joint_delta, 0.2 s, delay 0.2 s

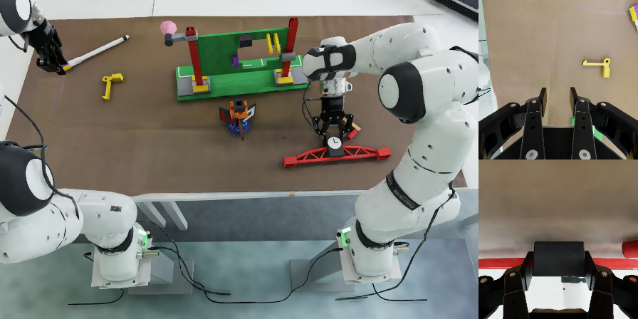R joints 5 18 6 -126 4 94 6, 306 -316 19, -77 -6 -64, 8 -100 0, 57. L joints -9 -26 17 -124 6 99 -86, 411 521 318, 0 0 -100, 100 7 0, 35. Camera -249 16 1089, 42 0 -91, -2 -100 -1

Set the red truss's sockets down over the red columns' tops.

R500498500499500501500454 L500500500500500500500501
